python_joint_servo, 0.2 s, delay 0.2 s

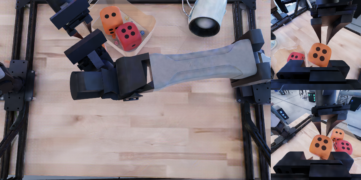R joints 2 142 140 -54 40 48, 21 117 165, 59 49 -64, 60 -80 -6, 24. L joints 41 101 84 -72 44 90, 128 153 161, -54 -43 -72, -60 80 -2, 25. Camera -118 1 695, 12 1 -99, -3 -100 -1
right.servo_j([0.037, 2.479, 2.447, -0.947, 0.696, 0.846])
right.gripper.move(0.024)
left.servo_j([0.719, 1.755, 1.462, -1.254, 0.762, 1.571])
left.gripper.move(0.025)

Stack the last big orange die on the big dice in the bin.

right.servo_j([-0.155, 2.110, 1.912, -0.574, 0.401, 0.397])
right.gripper.move(0.025)
left.servo_j([0.745, 1.700, 1.499, -1.104, 0.771, 1.218])
